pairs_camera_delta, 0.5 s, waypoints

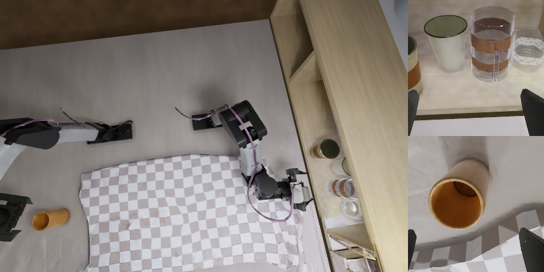R -637 282 706, -43 26 86, 15 -93 35, 87. L 381 182 734, 99 -12 -7, 10 97 -21, 86. Camera 907, 0 -22 -97

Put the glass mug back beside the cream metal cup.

R: position x=+0 y=+0 z=+0 grip=+1 | L: position x=-9 y=-8 z=+0 rotation rx=+0.7 ry=-0.8 rz=-0.5 grip=+1
